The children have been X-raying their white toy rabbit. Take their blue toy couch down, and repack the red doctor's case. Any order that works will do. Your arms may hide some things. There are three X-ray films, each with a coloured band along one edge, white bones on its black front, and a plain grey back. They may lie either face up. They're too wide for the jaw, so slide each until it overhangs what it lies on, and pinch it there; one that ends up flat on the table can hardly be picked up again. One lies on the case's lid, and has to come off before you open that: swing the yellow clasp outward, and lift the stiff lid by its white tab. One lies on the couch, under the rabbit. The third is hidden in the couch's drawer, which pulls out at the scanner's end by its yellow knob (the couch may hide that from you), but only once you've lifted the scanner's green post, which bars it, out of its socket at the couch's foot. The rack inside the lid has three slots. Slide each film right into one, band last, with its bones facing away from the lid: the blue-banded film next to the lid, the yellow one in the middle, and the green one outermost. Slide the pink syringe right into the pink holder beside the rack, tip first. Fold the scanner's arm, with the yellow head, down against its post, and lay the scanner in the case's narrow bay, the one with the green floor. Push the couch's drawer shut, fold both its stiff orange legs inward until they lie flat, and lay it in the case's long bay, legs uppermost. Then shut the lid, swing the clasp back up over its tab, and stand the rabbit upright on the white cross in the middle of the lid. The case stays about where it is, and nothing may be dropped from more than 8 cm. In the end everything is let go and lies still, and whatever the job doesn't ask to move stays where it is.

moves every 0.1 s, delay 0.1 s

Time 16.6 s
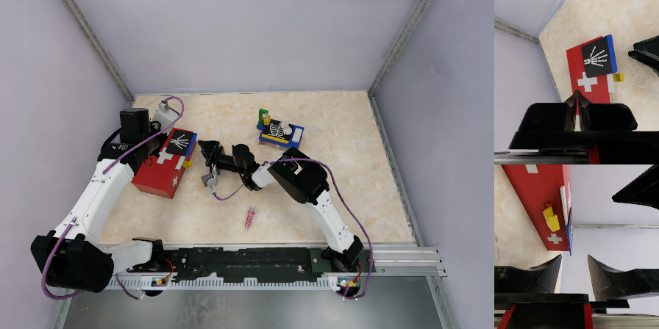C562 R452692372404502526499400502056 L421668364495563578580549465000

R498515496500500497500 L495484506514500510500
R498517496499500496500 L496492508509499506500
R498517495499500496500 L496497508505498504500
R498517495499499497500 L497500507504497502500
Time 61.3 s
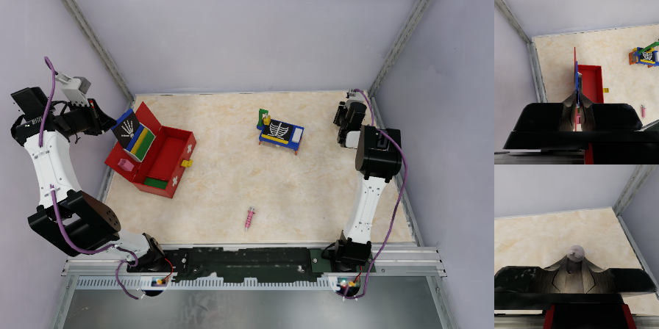C562 R601711430516529594599501483027 L393650372530548582595484475004

R496510500 L497508499510499497497
R497510500 L497509498509499497497
R500510500 L497510498509499497497
R500509501 L497509497508499497497
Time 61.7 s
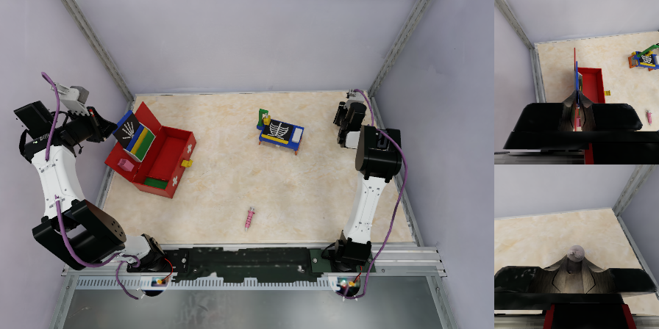C562 R601711430516529594599501483027 L393652369529539587596485474004

R500509501 L497509497508499497497
R500509501 L497508496508499497497
R500509501 L497503498507500498497
R500509501 L497499500505500498497
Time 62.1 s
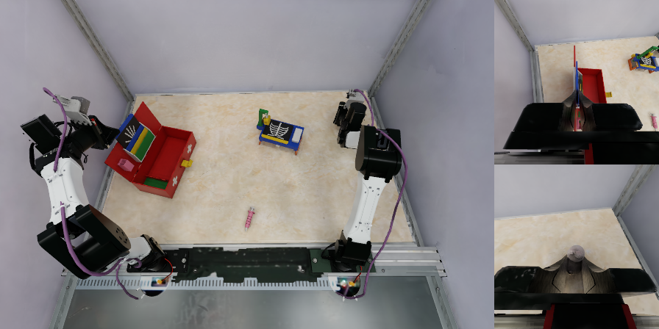C562 R601711430516529594599501483027 L393656367529533590596485475004

R500509500 L497497502
R500510500 L497497502
R500508499 L498498502
R500505499 L498498502500500500497
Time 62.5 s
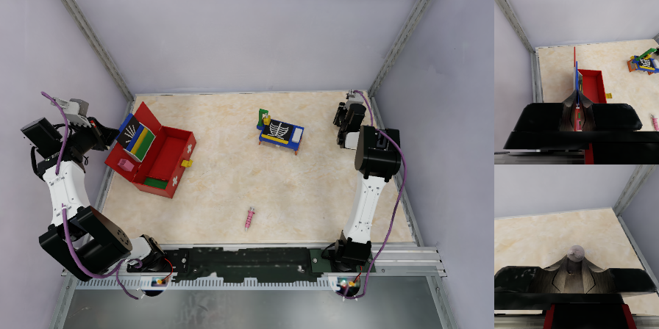C562 R601712430516528595599501483027 L393656367529530591595485474004

R500505499 L499498502
R500505499 L498498502
R500505499 L498498502
R500505499 L498498502
R500505499 L498498502
R500505499 L498498502
R500504499 L498498502
R500505499 L498498502
